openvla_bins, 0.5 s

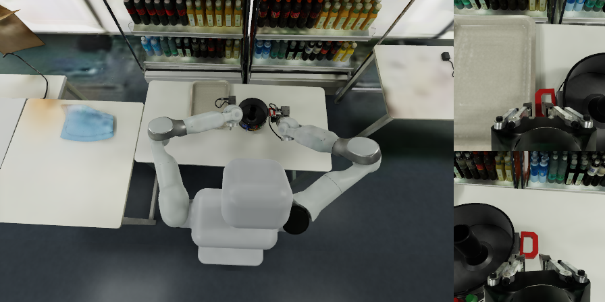R 288 -217 1350, -4 -36 93, 100 -7 2, 25. L 24 -235 1377, -1 -19 98, 100 -3 0, 20. Camera 1303, -1 -32 -95

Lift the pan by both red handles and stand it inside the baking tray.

132 128 131 127 132 134 72 128 128 128 128 128 128 57
